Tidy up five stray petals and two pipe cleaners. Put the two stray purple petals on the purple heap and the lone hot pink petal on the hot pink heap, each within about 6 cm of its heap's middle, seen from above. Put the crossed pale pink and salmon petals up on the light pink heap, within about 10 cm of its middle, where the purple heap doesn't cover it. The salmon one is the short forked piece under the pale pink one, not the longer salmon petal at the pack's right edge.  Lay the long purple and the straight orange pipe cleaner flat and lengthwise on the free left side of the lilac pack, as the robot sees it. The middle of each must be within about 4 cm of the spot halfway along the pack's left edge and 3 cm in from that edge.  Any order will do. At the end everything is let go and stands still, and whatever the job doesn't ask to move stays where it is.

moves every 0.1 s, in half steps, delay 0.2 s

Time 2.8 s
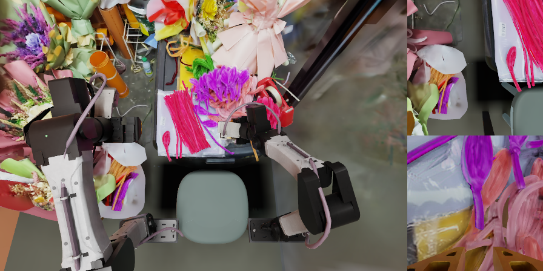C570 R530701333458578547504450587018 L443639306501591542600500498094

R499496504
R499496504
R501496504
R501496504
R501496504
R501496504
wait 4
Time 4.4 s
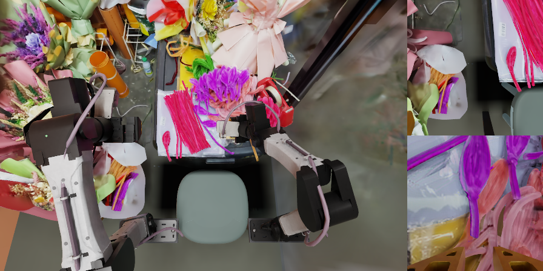C570 R528700334455577545499449586018 L443639306501591542600500498094

R494516507499490502500
R494520507
R490522512
R488526513
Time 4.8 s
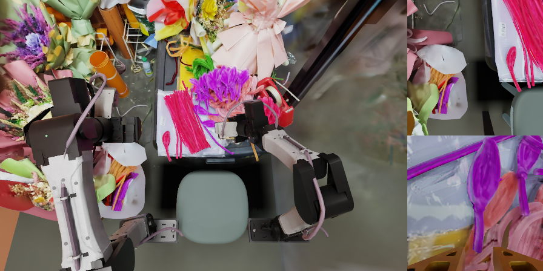C570 R526703335451577540491450586018 L443639306501591542600500498094

R485528515
R482528512
R484522506
R488518505
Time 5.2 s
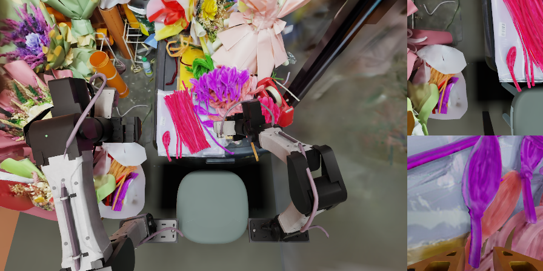C570 R524707338451577540490449585018 L443639306501591542600500498094

R495512505
R497508503
R498508501
R498508501
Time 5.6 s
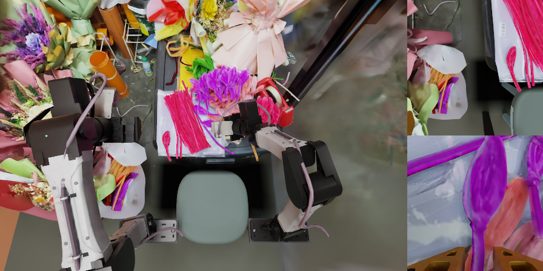C570 R523709339450577540490449585018 L443639306501591542600500498094

R498508501
R498508501
R498508501
R498508501
R498508501
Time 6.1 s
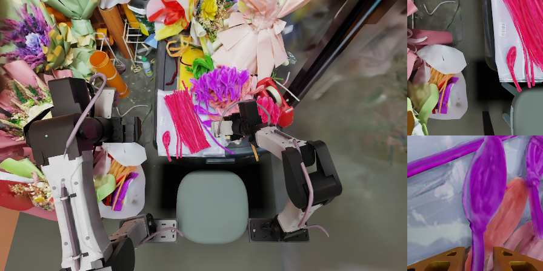C570 R522709339450577540491449586018 L443639306501591542600500498094

R498508501
R498508501
R498508499
R498508499
R500508500
R500508500
R498508499499502498494
R498508499499502498494
R501510498
R499510496
R499510496
R499510496
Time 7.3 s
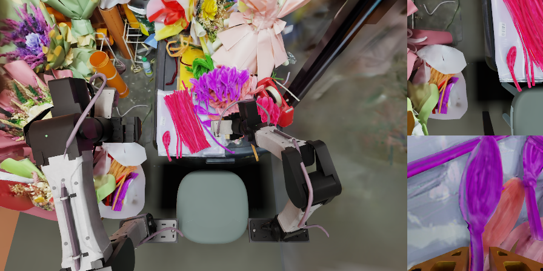C570 R522709339450577541491449585013 L443639306501591542600500498094

R499510496496500499487
R499510496496500499487
R502510492496500499493
R502510492496500499493
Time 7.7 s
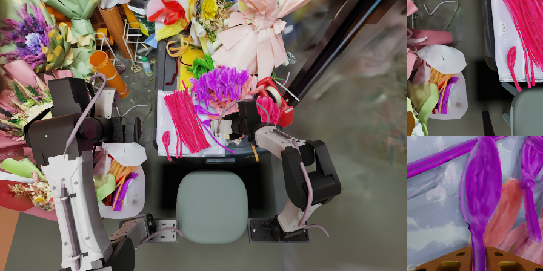C570 R522708340450576541491448585008 L443639306501591542600500498094

R502510492496500499493
R502510492
R502510492
R502510492
R502510492
R502510492
R502510492
R502510492
R502510492
R502492492
R502476492
R510444488498506501493
R515416485501512502493
R514384496508538509493
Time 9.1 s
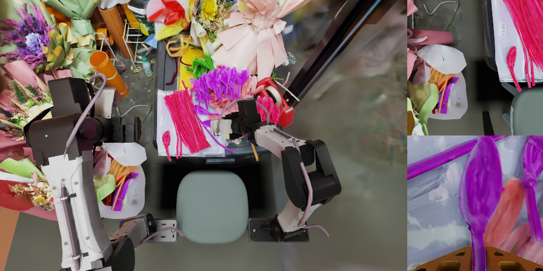C570 R522708339451578539491451587008 L443639306501591542600500498094

R512362510516562515493
R510362517513582520493
R515378519508592523493
R513392533506598523493
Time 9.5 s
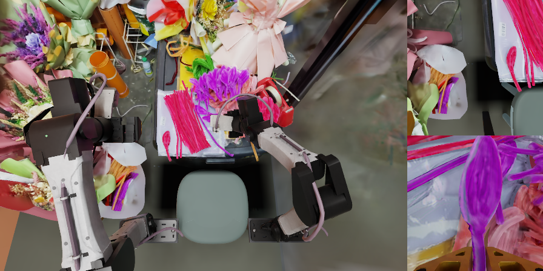C570 R522695338456576548507450586008 L443639306501591542600500498094

R510384553510600524493
R500384573516604525493
R497400582516604525493
R494440586512606524493
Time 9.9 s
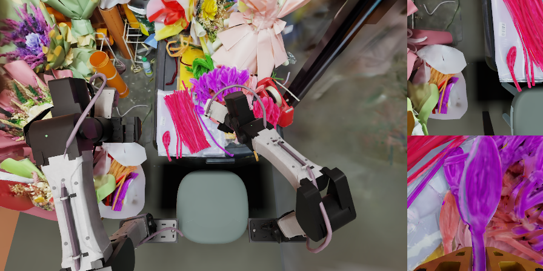C570 R519681342474574562546453575008 L443639306501591542600500498094

R496462586510606522493
R491474589514606523493
R489478588520604524493
R493494577524602526493
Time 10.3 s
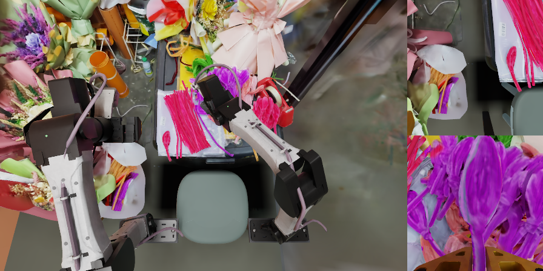C570 R513676355501573568578457545008 L443639306501591542600500498094

R498508566524598524493
R506518543526574520493
R512520531527548516493
R520506516518528509493
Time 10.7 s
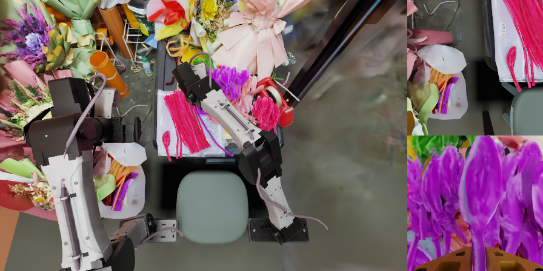C570 R508682365527573563592461505008 L443639306501591542600500498094

R522504510510516503493
R526504505505512497493
R526504505504510495493
R526504505502508494493
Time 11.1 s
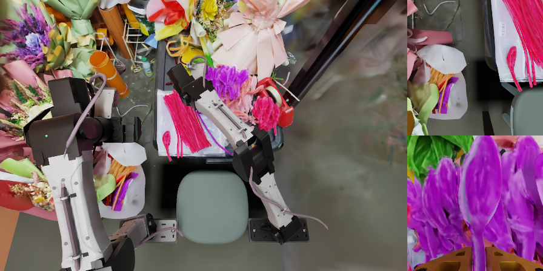C570 R506683367530570565594469490008 L443639306501591542600500498094

R526502505502506494493
R524502505502506494493
R522502504502504494493
R518502501
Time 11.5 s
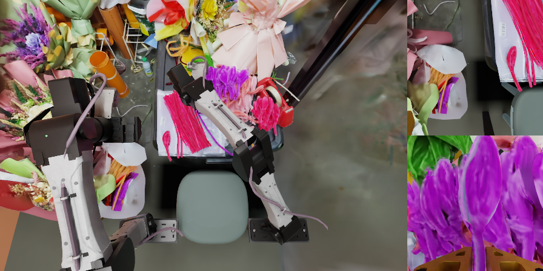C570 R507683367531569565594469488008 L443639306501591542600500498094

R516502501
R515498500
R513498499
R511498499
